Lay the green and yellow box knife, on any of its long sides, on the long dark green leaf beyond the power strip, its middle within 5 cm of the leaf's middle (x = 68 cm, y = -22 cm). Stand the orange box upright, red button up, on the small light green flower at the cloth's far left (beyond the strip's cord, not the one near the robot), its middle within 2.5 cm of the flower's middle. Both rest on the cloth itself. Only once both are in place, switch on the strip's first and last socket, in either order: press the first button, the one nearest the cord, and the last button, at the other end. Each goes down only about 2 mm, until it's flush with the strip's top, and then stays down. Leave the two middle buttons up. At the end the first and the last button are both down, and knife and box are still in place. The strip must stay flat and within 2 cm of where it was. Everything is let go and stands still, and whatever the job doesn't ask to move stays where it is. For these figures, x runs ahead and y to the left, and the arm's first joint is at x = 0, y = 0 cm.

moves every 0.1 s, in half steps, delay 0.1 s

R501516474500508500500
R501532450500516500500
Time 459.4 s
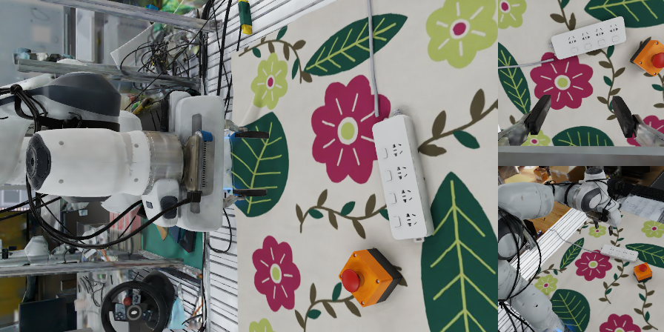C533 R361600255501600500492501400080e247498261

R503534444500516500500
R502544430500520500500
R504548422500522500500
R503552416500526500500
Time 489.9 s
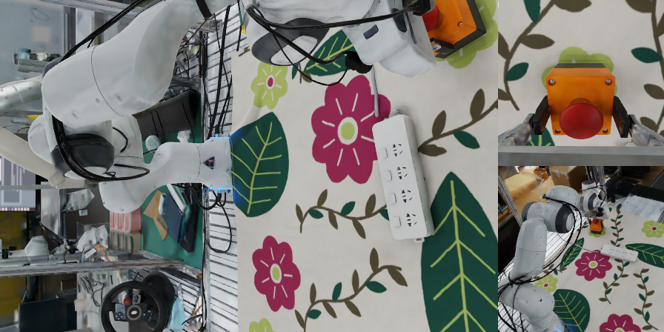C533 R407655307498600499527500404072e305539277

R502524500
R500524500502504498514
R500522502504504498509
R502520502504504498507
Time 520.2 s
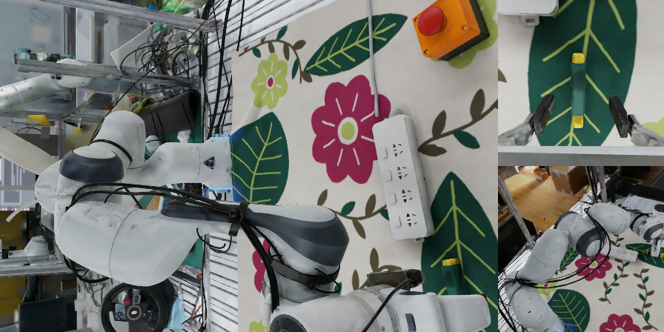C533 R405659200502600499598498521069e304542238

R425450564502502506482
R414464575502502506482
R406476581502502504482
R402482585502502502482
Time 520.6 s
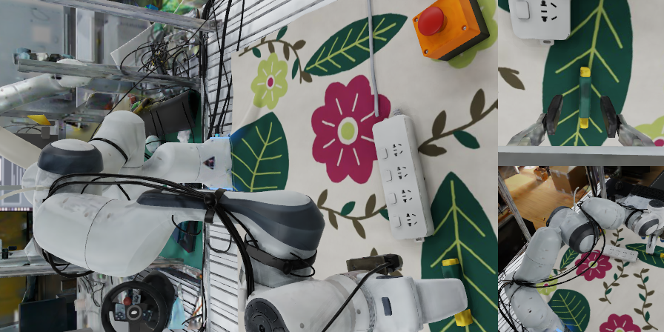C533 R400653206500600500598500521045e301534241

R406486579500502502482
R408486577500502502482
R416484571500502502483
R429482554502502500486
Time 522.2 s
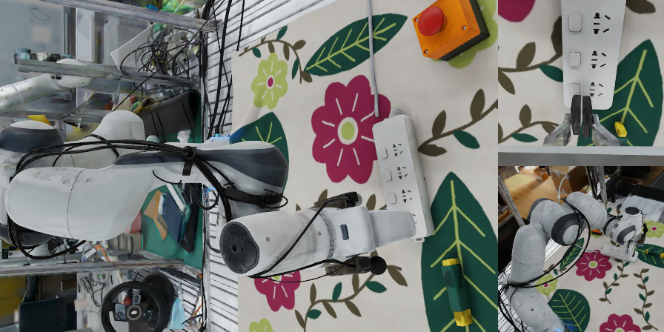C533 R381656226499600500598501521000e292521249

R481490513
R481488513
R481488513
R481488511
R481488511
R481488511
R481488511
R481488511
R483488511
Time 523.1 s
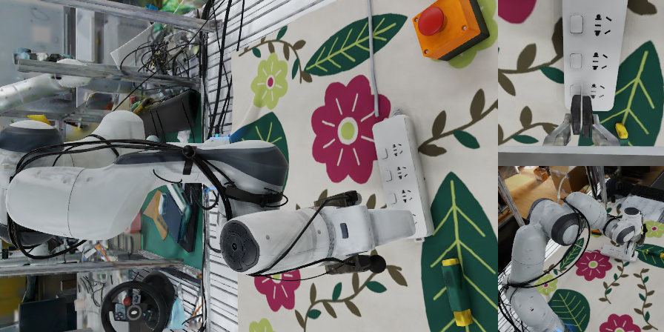C533 R380657226499600500598501521000e292521249

R486490507
R492492502
R496496498
hold
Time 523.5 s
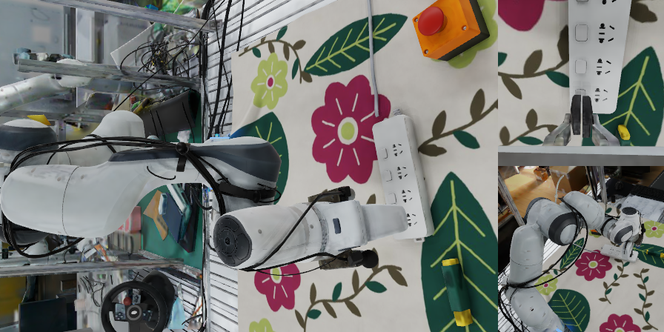C533 R378655228499600500598501520000e290519249

R500502496
R502502496
R502502496
R502502496
R502502496
R504502496
R504502496
R504502498
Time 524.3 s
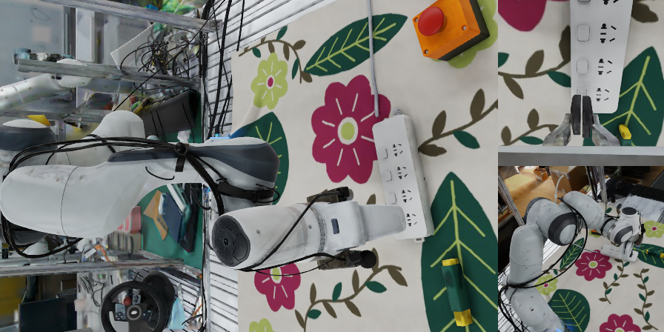C533 R378655228499600500598501520000e290519249

R504502498
R504502498
R504506498
R504510498
R504516498
R504522498
R504526498
R504530498
R506532498
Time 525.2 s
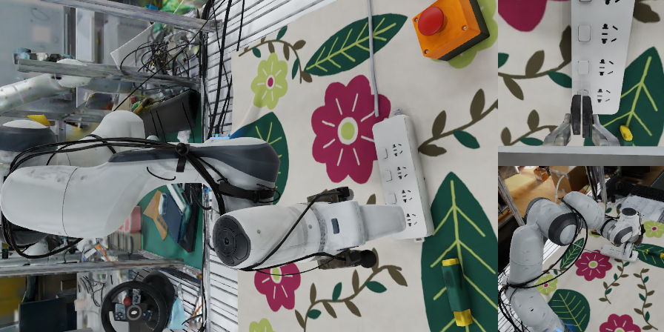C533 R377656228499600500598501520000e290519249

R508534496
R508532496
R510532495
R510532495
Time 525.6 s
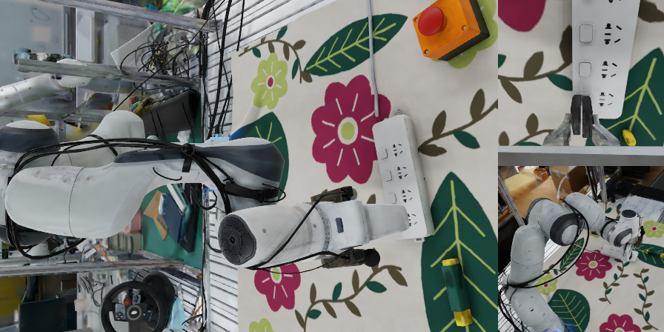C533 R377658228499600500598501520000e291520249

R510534497
R510534497
R510540497
R510546497
R500500500
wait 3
R498480502
R498458506
R495454526
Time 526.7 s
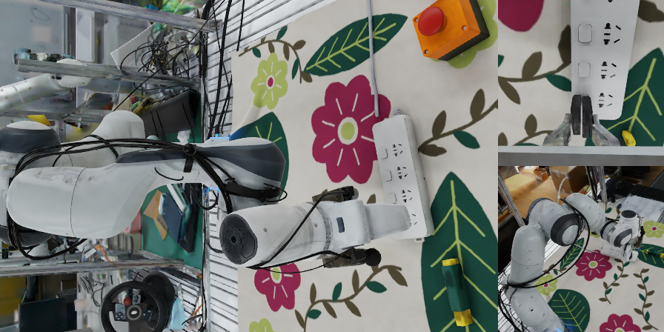C533 R377658228500600500598500520000e291520249

R488454547
R480470571
R475484589
R477494585
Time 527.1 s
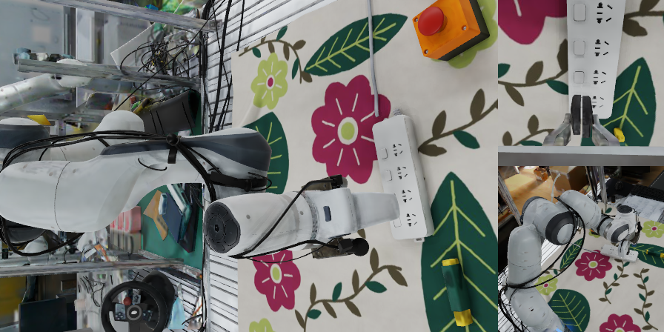C533 R377652234501600500598499520000e287517251

R479498585
R482498577
R484498567
R488496547
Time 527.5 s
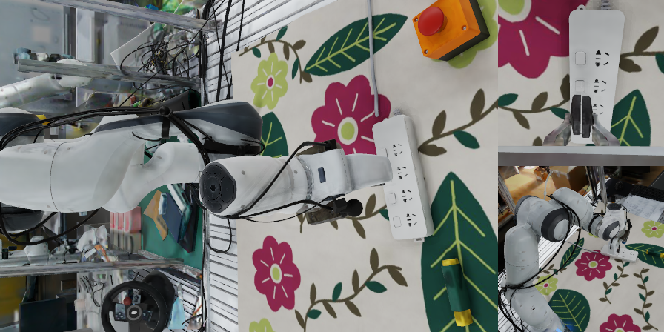C533 R375652248499600501598501520000e286515255

R492498536
R496500528
R495502526
R497502526
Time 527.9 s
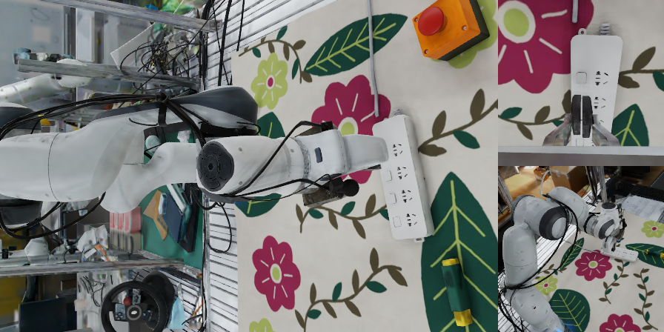C533 R373652254499600501598501520000e285514257

R499502524
R501504518
R501508514
R501514512
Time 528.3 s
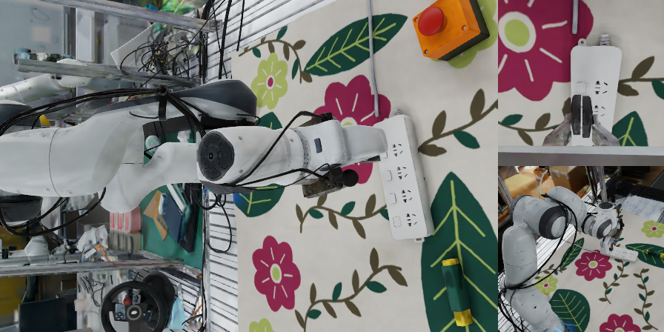C533 R372653257499600501598501520000e285514258

R501516510
R502514508
R506512506
R508510504
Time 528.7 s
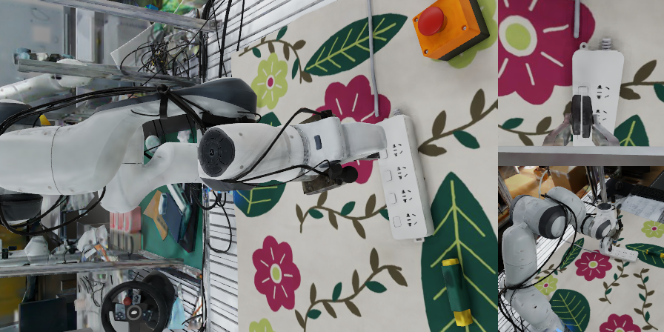C533 R371654258499600501598501520000e285514258

R508508504
R508508502
R508508502
R508508502
R508508502
R508508502
R508510502
R506510502
R506508500
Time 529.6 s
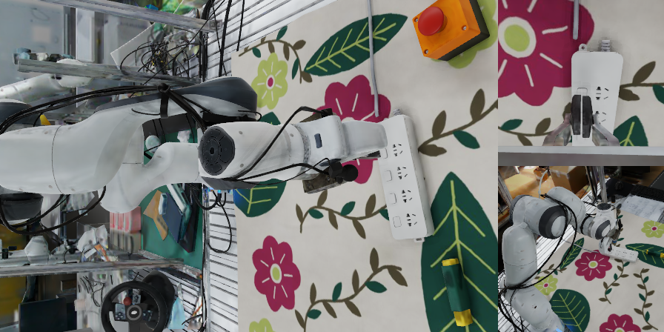C533 R372654259499600501598501520000e285514259

R506506498
R506504496
R508502494
R506502494
R506502496
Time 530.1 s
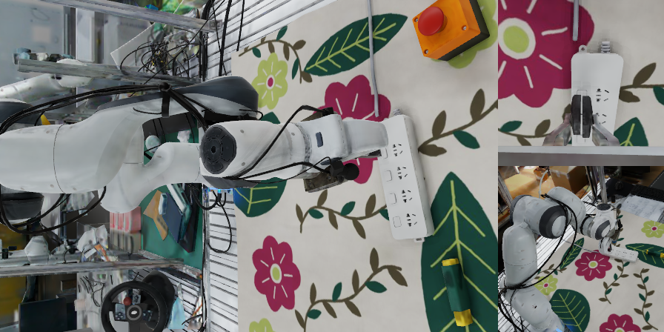C533 R372654259499600501598501520000e285514259

R506502498
R506502498
R506502498
R506502498
R506502498
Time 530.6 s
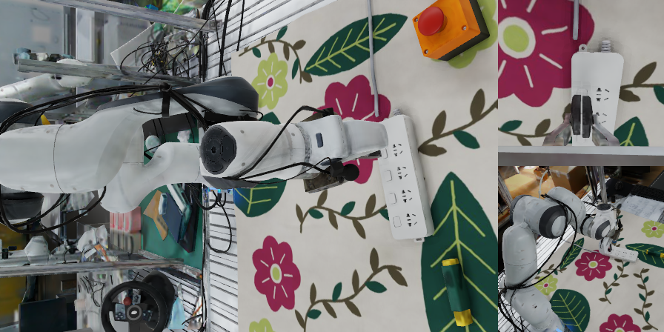C533 R372654259499600500598501520000e286515259

R506502498
R504502500
hold
hold
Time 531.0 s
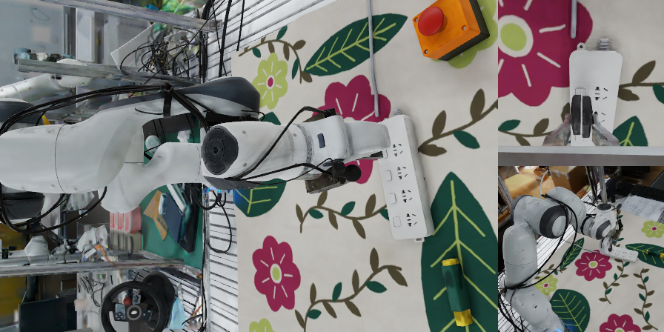C533 R372655259499600500598501520000e286515259

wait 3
R500502500
R502506500
R502510500
R502516500
R502518500
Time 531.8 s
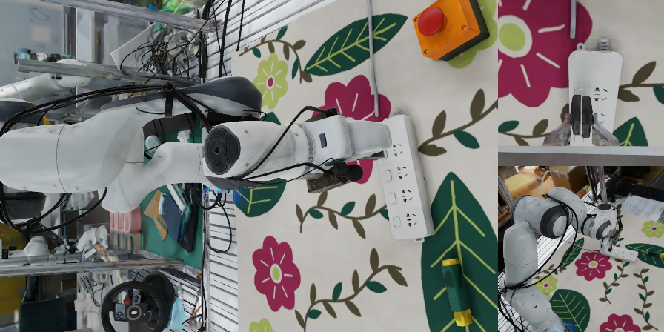C533 R373656259499600500598501520000e287515259

R502520500
R502522500
R502522500
R502518500
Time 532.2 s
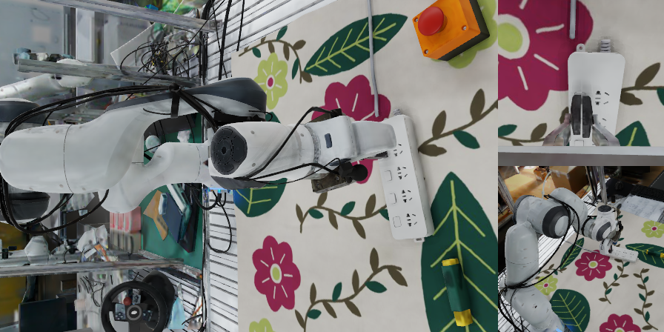C533 R373658259499600500598501520000e288517259

R502518498
R502522498
R500500500
hold
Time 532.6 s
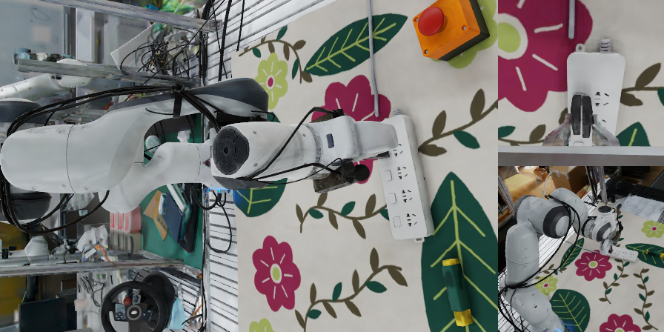C533 R373659259499600500598501520000e288517259

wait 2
R500474500
R498448500
R488412501500500500540
R474382501500500502540
R456374502500500502540
R442380503500500504540
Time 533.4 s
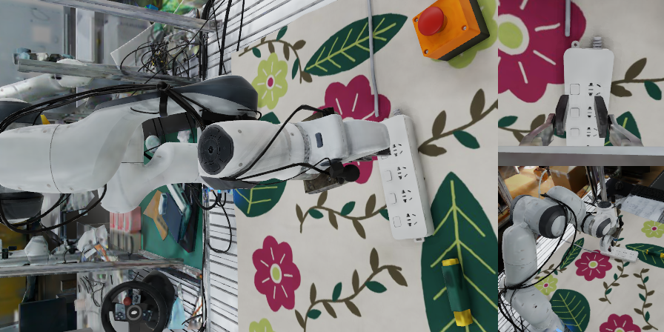C533 R375650258501600500598499520038e284514259

R432404506502500504535
R430424506502500504518
R442452507504500504505
R452472507
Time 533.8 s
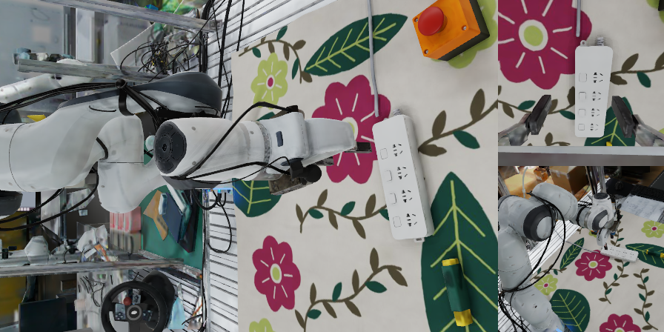C533 R371636258501600499598500520079e274507260

R464486508
R470492508
R472492507
R474492507
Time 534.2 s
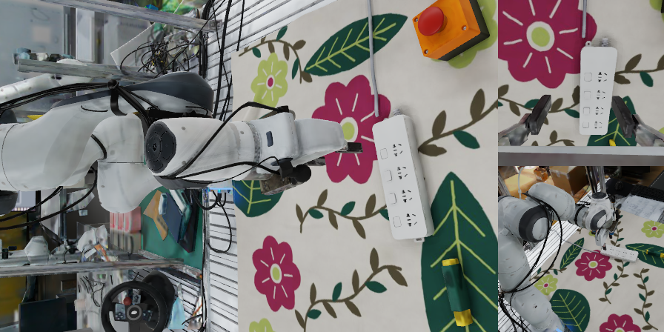C533 R368635258500600498598500520079e271505260

R476490507
R476490507
R476490507
R476490507
R478490507
R478490507
R480490505
R480490505
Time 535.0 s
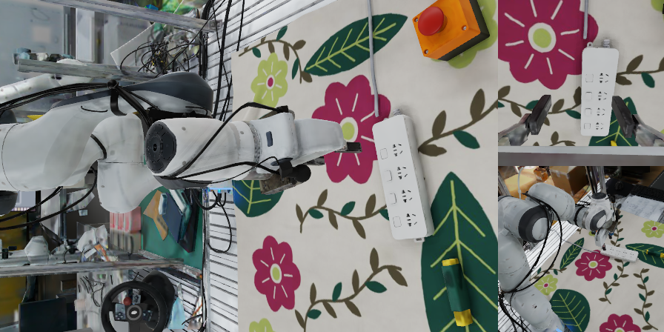C533 R368635258500600499598500520079e271505260

R482490505
R484490503
R488492503
R490494503
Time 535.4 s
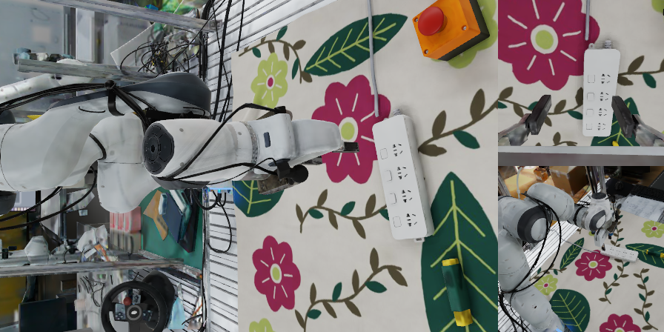C533 R367635259500600500598500519079e270505260

R490494503
R490496503
R490496503
R490494503
R490494503
R490494503
R490494503
R490494503
R492494502
R494496502
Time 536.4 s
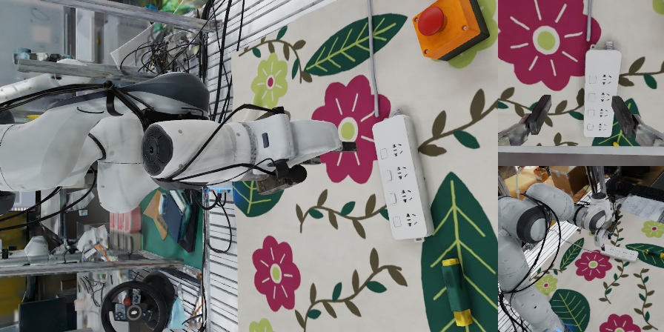C533 R366634259499600500598501520079e269505260

hold
hold
hold
hold
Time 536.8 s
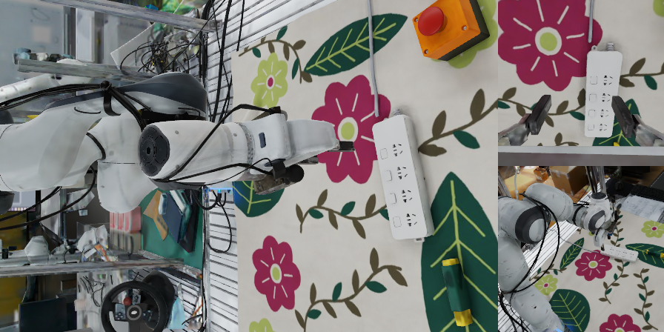C533 R365634259499600501598501520079e268504260

hold
hold
hold
hold
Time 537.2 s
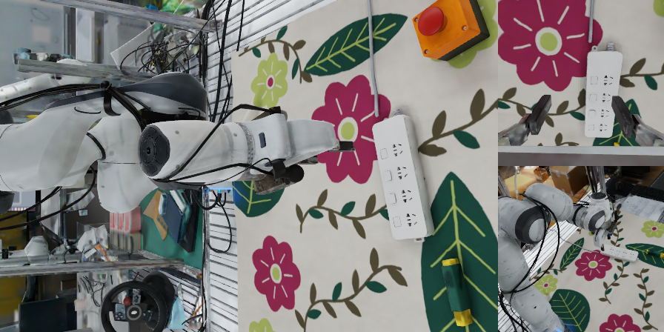C533 R365634259499600501598501520079e268504260

done
